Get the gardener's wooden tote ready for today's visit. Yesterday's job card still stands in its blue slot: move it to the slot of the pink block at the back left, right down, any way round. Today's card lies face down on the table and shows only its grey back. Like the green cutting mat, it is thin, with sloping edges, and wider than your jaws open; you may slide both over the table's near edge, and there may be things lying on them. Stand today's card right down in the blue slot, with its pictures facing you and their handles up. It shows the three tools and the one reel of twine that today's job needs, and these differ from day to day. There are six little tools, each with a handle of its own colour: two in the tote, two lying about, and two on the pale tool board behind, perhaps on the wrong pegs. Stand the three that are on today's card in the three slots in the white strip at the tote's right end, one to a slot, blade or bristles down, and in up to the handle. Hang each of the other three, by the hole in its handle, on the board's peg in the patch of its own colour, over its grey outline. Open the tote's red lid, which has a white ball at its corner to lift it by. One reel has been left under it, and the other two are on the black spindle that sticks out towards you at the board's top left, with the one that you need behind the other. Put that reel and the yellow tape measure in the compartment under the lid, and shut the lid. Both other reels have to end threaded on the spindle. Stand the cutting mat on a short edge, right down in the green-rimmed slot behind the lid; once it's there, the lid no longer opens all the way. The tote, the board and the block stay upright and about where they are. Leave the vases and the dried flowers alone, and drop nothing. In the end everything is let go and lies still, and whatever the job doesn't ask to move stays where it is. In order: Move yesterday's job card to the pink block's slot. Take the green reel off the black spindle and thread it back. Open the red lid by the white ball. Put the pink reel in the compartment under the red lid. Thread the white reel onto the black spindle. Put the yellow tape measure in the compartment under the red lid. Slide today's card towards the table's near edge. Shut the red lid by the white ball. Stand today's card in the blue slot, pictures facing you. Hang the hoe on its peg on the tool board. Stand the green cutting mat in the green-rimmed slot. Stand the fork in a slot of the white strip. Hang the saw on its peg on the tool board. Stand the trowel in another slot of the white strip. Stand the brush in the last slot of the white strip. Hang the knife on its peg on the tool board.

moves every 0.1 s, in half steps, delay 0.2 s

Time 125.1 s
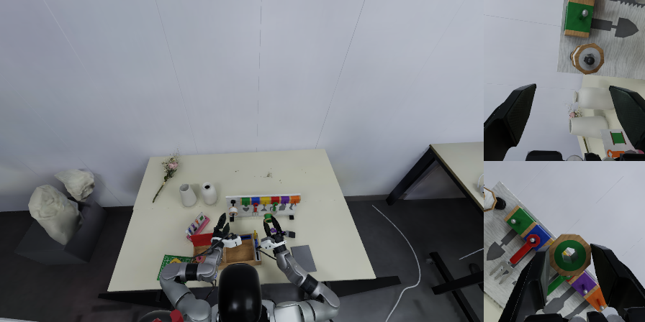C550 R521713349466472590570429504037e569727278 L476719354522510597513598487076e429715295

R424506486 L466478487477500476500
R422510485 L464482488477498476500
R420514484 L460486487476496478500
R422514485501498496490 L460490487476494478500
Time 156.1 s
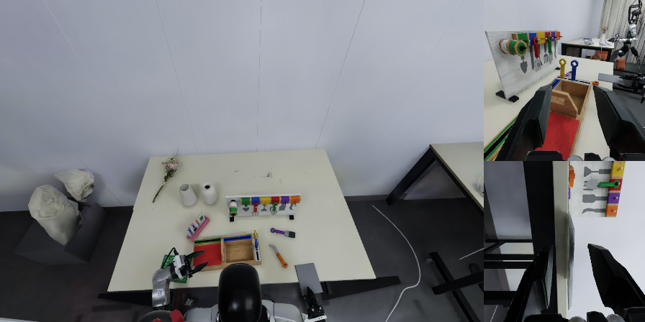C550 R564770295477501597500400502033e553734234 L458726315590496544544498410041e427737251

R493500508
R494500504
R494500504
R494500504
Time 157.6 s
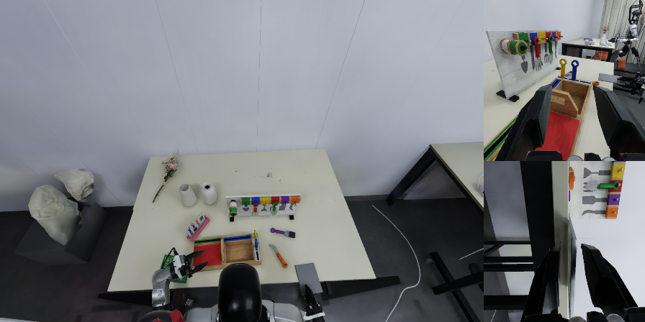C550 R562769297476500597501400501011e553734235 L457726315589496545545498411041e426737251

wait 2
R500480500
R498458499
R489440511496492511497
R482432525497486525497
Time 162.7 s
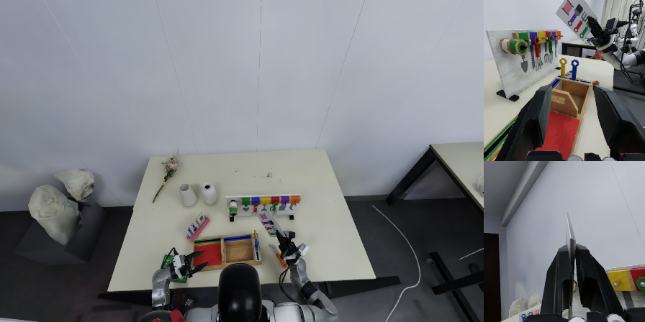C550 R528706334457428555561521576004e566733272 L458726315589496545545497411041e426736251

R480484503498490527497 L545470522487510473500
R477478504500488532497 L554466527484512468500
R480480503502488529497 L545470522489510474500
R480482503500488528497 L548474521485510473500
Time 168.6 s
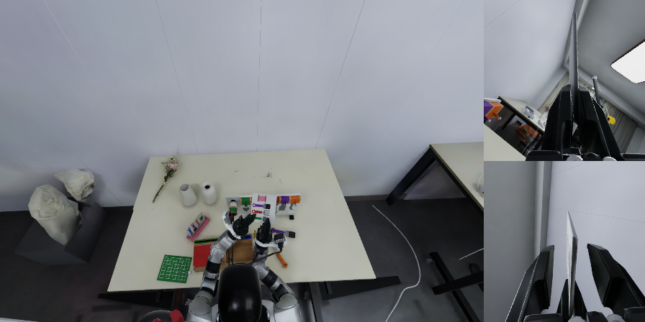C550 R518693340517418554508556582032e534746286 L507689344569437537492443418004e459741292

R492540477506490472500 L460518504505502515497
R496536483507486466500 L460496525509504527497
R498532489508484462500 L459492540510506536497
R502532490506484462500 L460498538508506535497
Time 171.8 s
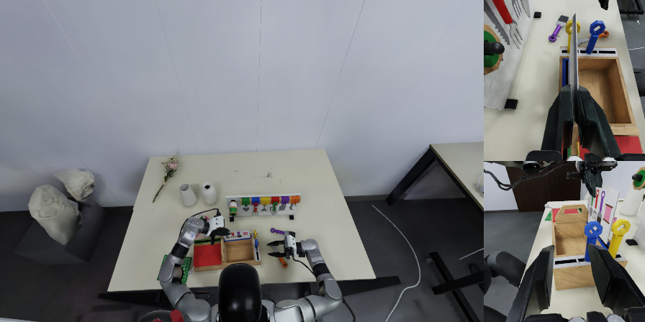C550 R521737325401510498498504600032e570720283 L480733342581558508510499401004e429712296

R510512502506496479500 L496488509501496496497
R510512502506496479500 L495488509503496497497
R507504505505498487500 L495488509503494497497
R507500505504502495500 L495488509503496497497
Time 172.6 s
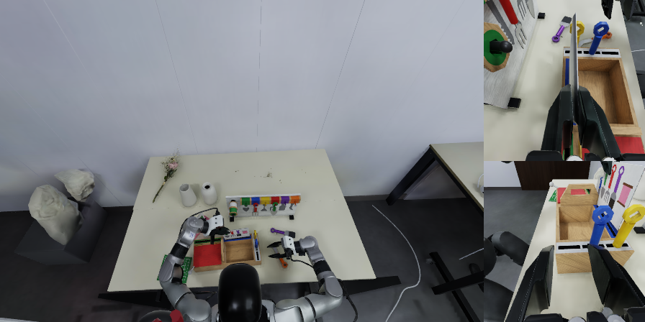C550 R522741324404526492493502600032e571718284 L480733344581558510513499401004e429712296

R506494507
R504496506
R503498503
hold
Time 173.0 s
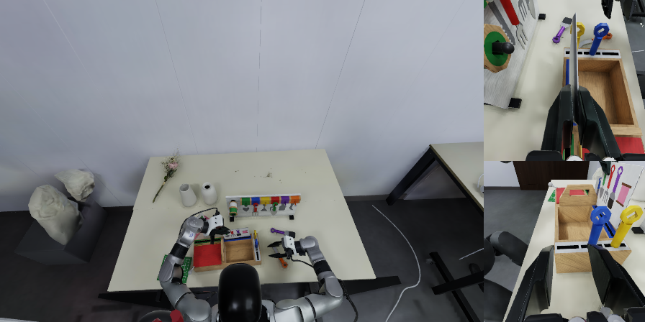C550 R523740325404526494493501600032e571718284 L480732344581557510513500401004e429712296

hold
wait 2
L498504499501500498497
L497508501501502496497
L497514501
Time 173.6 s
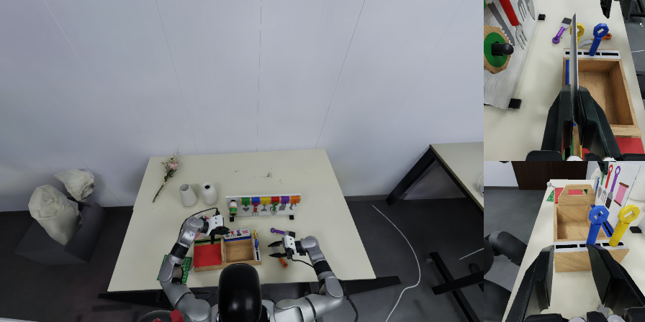C550 R523740325404526494494500600032e571718284 L480732344582557510512500401004e429712296

L495518502
L489518500
L486516499499498504497
L489518500498498510497
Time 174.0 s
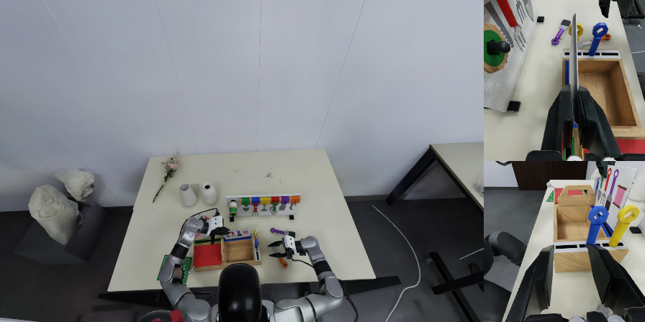C550 R523740325404526494494500600032e571718284 L480734344583555509511500401004e429713296

L493520502499496514497
L500524500498498516497
L506522500499498514497
L506520502498498512497
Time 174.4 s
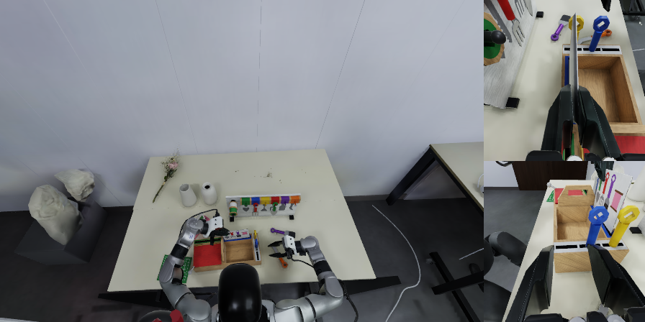C550 R523740325404526494494500600032e571718284 L479735343581558509511500401004e429713296

L502516501499500508497
L497512501498500506497
L497508501
L496506500
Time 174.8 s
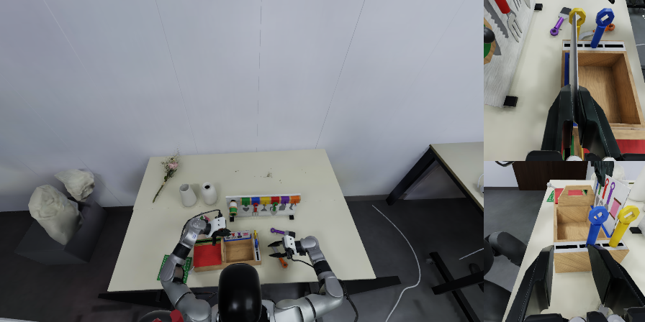C550 R523740325404526494494500600032e571718284 L481737343579561509512500401004e430713297

L496506500
L496506500
L496506500
L497504501
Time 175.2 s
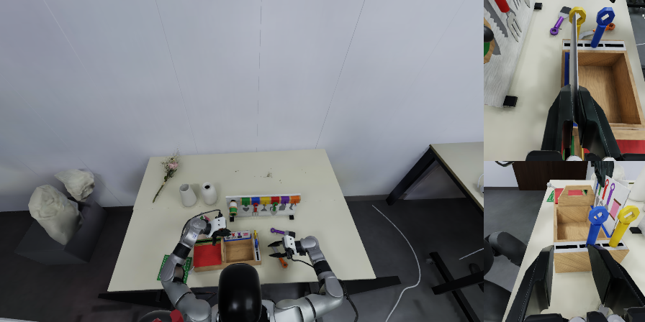C550 R523740325404526494494500600032e571718284 L481738343578561509511500401004e430713297

hold
hold
hold
hold
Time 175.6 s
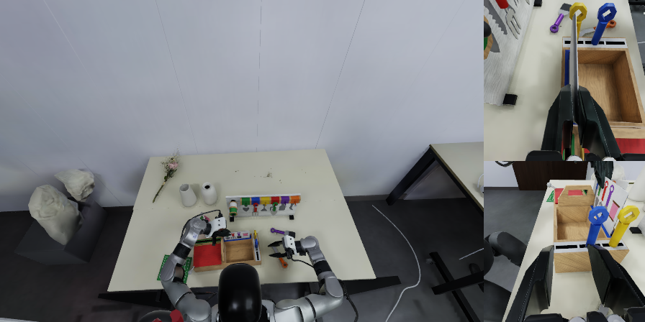C550 R523740325404526494494500600032e571718284 L480738343578562509512500401004e430713297

R490508526501498486500 L500500500500500500529
R477516553502494473500 L500500500500500500529
R482522547500496472500 L500500500500500500521
R485536545495496468500
R482536553497496464500
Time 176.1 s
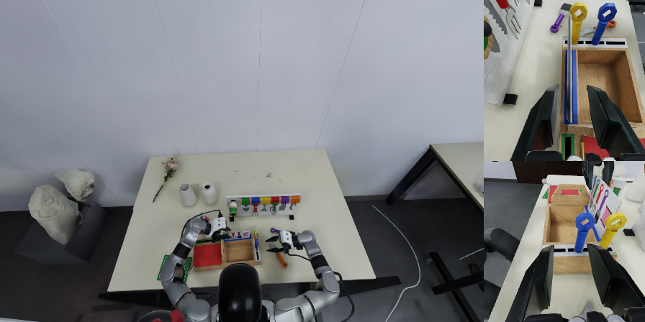C550 R520739331406532494492497600032e568717289 L480738343578562509512500401030e430713297

R482526547498496471500
R485532544498498471500 L482478497
R481532548500496468500 L463456496501498503500
R465528536499496474500 L465458491501484498500
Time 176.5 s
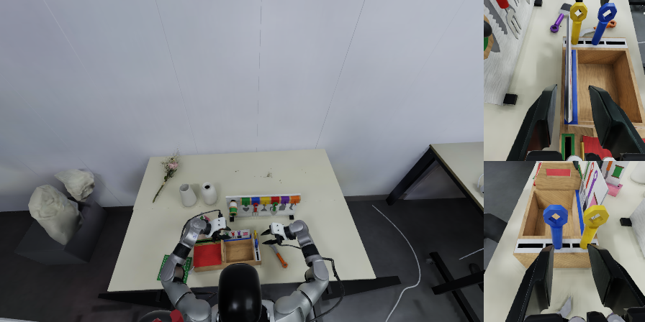C550 R516743339412547491490499599032e561716298 L480738343578563509512500401032e429713296

R468528516498500482500 L480470486500472494500
R468524498497500490500 L493486480499462491532
R461516496 L492492482499458491532
R469512497 L484496485499456491519
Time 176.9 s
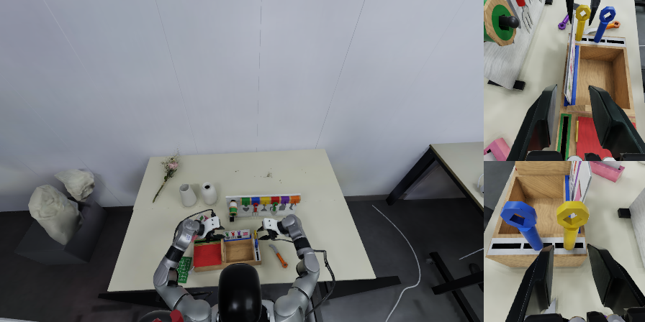C550 R511746345418556491489501599032e555716304 L474733342575563518523501403038e425710292

R477508498 L477496487501456492500
R486506499e498490506 L463498490502454494500
R490504498e499488504 L454500491501454496500
R493498497 L445500492501454496500
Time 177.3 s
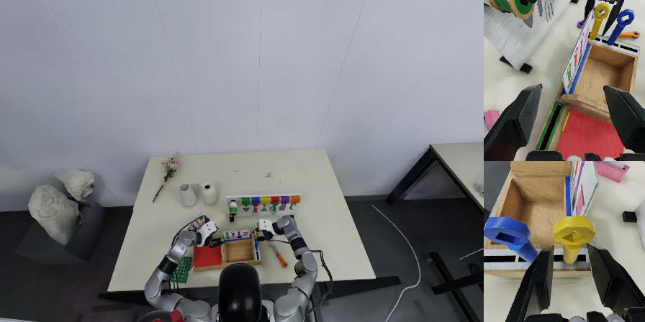C550 R507748344419557490489501599032e553716304 L470734340569561538549499413063e420711283

R496496500 L436502493501454496500
R495494502 L428504492503456499500
R495494502 L426504493503460499500
R496496500 L447496499505472498500
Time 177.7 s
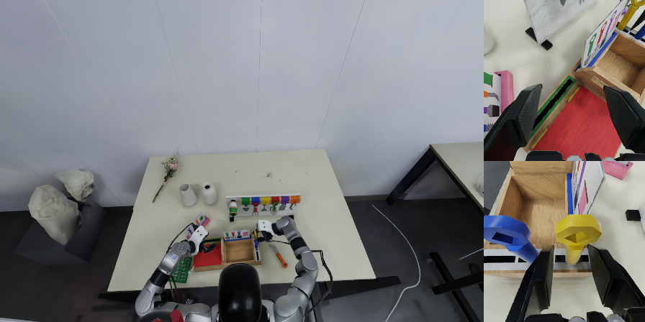C550 R507749344419558490489502599032e553715305 L458737337555563555572498431063e416710273

L445496498504474500500
L436504494504472501500
L429512490501468503500
L431508490504470501500
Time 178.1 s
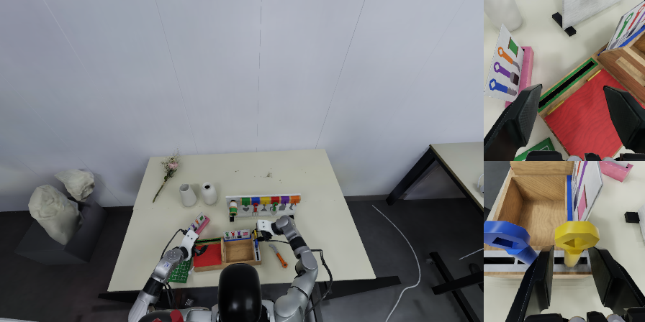C550 R506749344419558489488501599032e553715305 L447740335543564564584498445063e414708264

L426512486503470503500
L419524477498470506500
L441514486500478506500
L444520478498480506500
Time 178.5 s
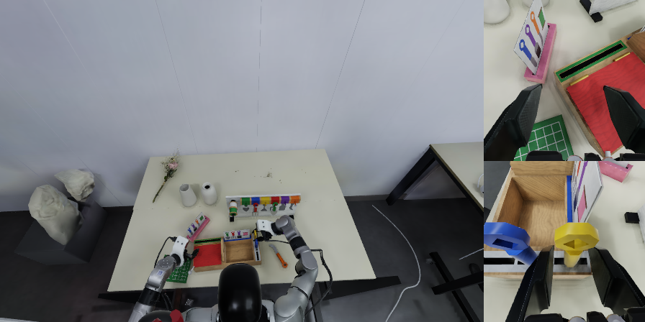C550 R506748344419558489488501599032e553715305 L436744332531564570592497461063e414710257

L441530469496478505500
L434538459492476503500
L449526472496482505500
L459522473497484503500
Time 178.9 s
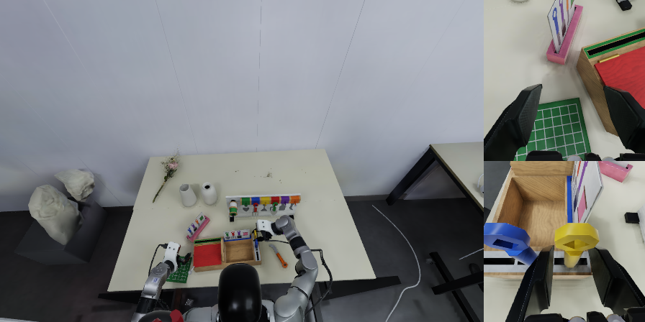C550 R506748344419558489488501599032e553715305 L426749328521566572597498475063e415713251

L466522472497486503500
L468524471495488502500
L473520475497490503500
L476516478497492503500
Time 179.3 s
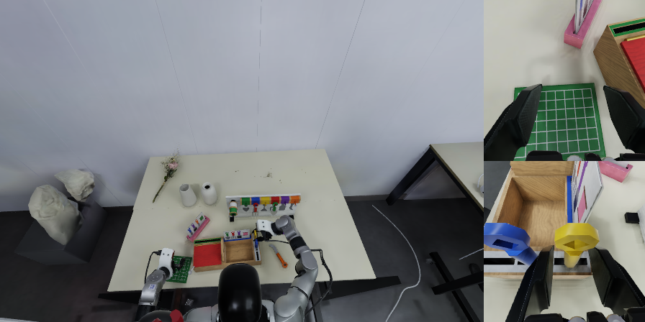C550 R506748344419558489488501599032e553715305 L420753323513568572599498484063e417715247

Re501490503 L480516479497492503500
Re501488503 L483512483497494503500
L484514481496494500500
R506504502 L484512481496494500500
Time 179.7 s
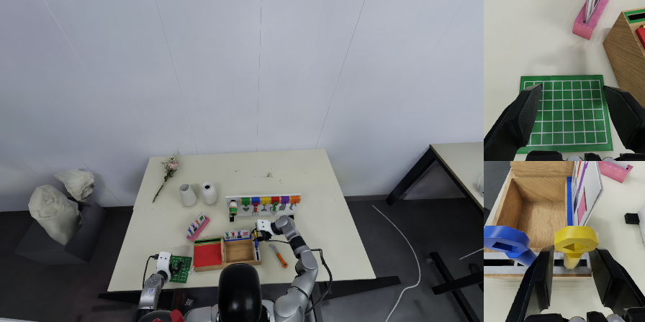C550 R506748344419558489487501599032e553715305 L417755321510568572599498488063e418716244

R505502504 L484514481496492500500
R504502501 L486510486497494503500
L489508489
L491506490
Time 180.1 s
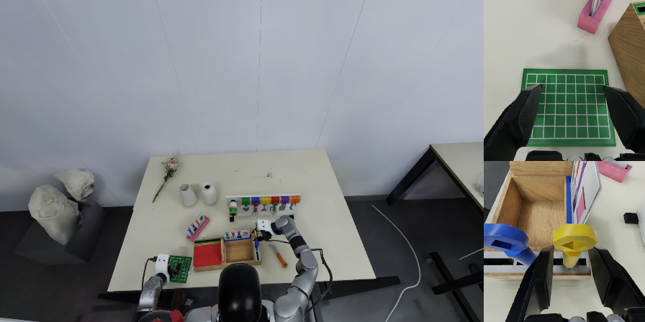C550 R506748344419558490488501599032e553714305 L415756319509569572600497491063e418717243

L494506489
L494506489
L495506492
L498502495
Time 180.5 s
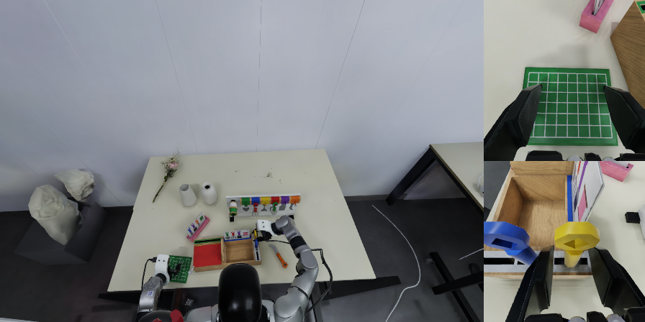C550 R506749344419558489488501599032e553714305 L415757318508569572600498491063e418717243

hold
hold
hold
hold
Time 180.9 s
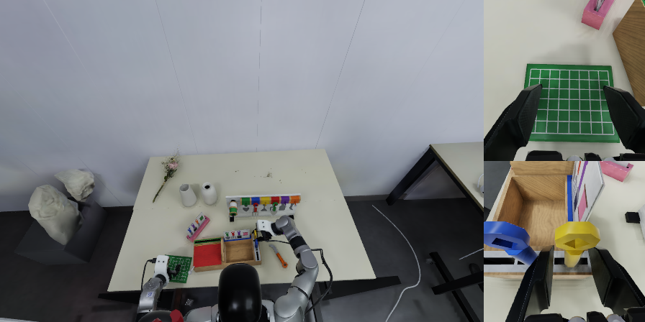C550 R506749344419558489488501599032e553714305 L414757318507570572600498492063e418717242

R499498502500500500468 L501512526487500499500
R500500500500500500468 L502524555476500501500
R500500500500500500482 L506534556468500498500
R500502500500500500488 L504556540458496499500
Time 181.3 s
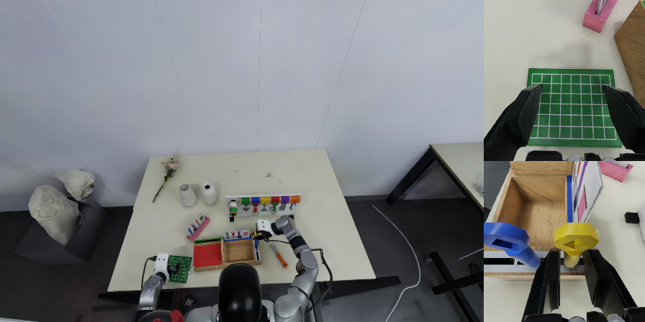C550 R506748344419558489488501599016e553714305 L414756322506570571600500491063e417716246

R500500500500500500488 L501568535453496499500
R500500500500500500488 L499572513452496501500
L491576484458496503500
R500474500 L490566466466496504500
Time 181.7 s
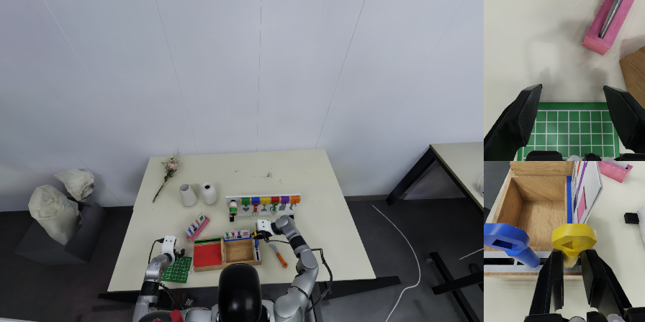C550 R506748344419558489488501599014e553713305 L416760335507581558600498490063e415715265

R501448498 L492538477481498504500
R499426497 L495516479493502502500
R497422497 L496510473
R498436506500510500490 L499508463496506500500
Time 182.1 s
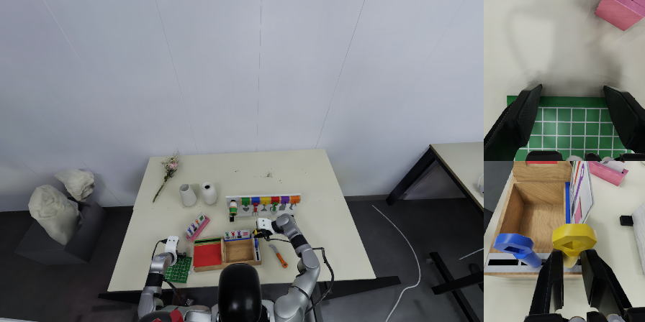C550 R507743344420559490488500599014e555711305 L416769332505589545600498492063e416717271

R499450513501520498490 L503508458494508500500
R504468523502534494490 L507506460494512498500
R503478527504540495490 L509508461494512498500
R504488529504544495490 L507506460494512498500
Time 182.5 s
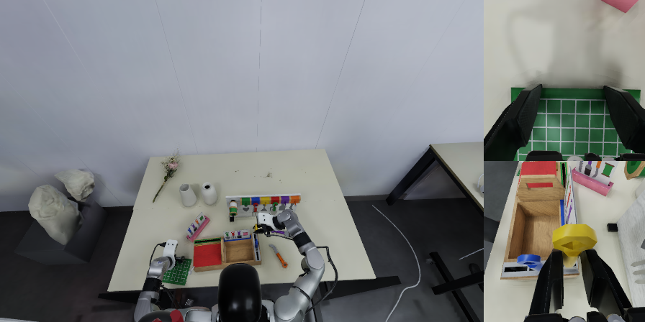C550 R507733346420560497496500600014e557705304 L414769327506589546599500487063e415715266

R506490530503544497490 L505506459494510498500
R507494531503544497490 L503506458494510498500
R509496531503546499490 L503506460496510499500
R509500531503546499490 L501506460496512499500
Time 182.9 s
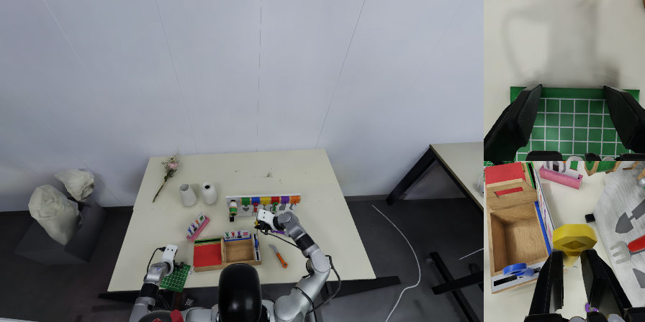C550 R508731351424562519522497597014e560702302 L415769322509589545598500480063e414711261

R512504530500546500490 L500506461496512499500
R514506529502546501490 L499504474496506499500
R515506527501546503490 L499504485
R514506525501546503490 L500492496510500495500
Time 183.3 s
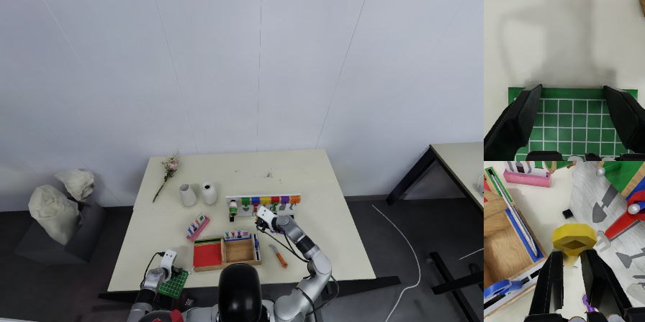C550 R510732356433563540548495588014e561702301 L415769316513589545596500473063e414707257

R513504527503546503490 L500476500527500491500
R511506521502544505490 L500462504541500488500
R511504521502544505490 L499448514549500491500
R512502518502542505490 L490452494549498500500
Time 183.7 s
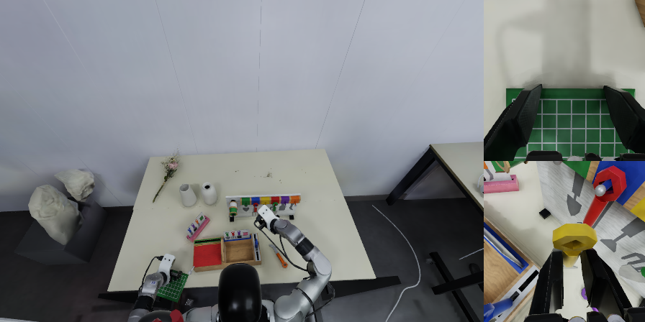C550 R512734360447562558570494571014e561705301 L415768313516585550597498474063e415708251

R511502515502540505490 L480464462544494508500
R513500511502532505490 L480476452532494510500
R511496511504530506490 L480476452534496513500
R513494511504532506490 L479478443533494515500
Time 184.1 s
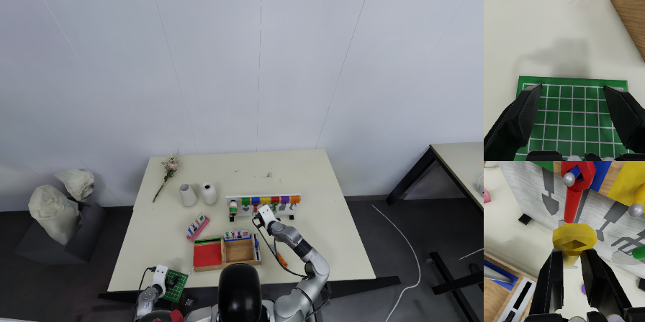C550 R514736362462561570586495551014e561708301 L413764308514570570598502479063e420712237

R508496507504528506490 L481486439529492513500
R510496506504530506490e487536501 L481488443527494513500
R513494505504532506490e484538502 L483490449524496511500
R511490504504528506490 L485496449519496507500
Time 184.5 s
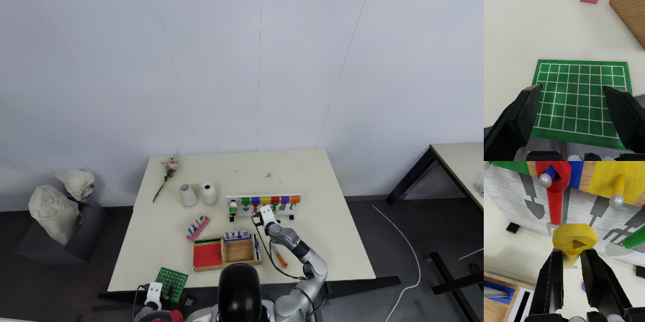C550 R516736364474559576594497535014e560711301 L409760298505556583598512485063e429715225

R522482504507534505490 L492496458513498505500
R522484500504538506490 L492498465511498504500
R514488497502528505490 L496498477507498503500
R508490507502516505490e481522505 L497502486
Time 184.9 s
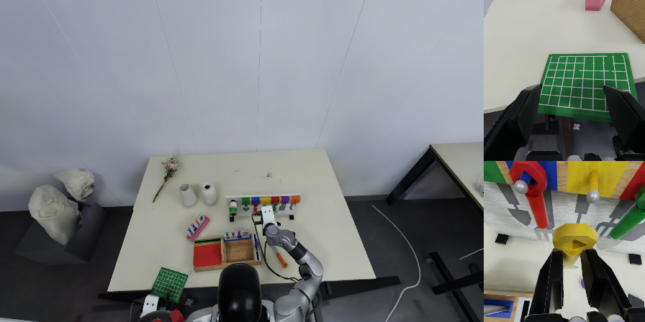C550 R518735364488558581599498516014e557716302 L407759291501545589598518490063e435718221

R505494515503508503490e478520507 L500500496
R504498519502506501490 L500502496
R516494519503508497490 L501502496
R506494517503504497490 L501502496
